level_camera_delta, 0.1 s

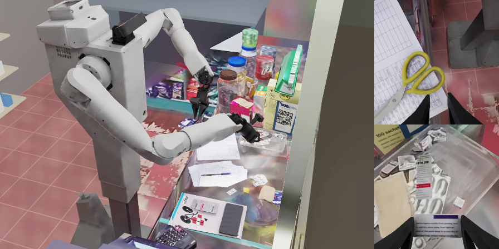R 346 1223 1671, 59 71 37, 45 8 -89, 51. L 53 1179 1790, -21 87 -45, -90 1 44, 19. Base. Head 0 59. Camera 1284, 0 56 83, 100 0 0

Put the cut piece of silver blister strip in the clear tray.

R508505507500497500496 L500500500500500500501 B500500500
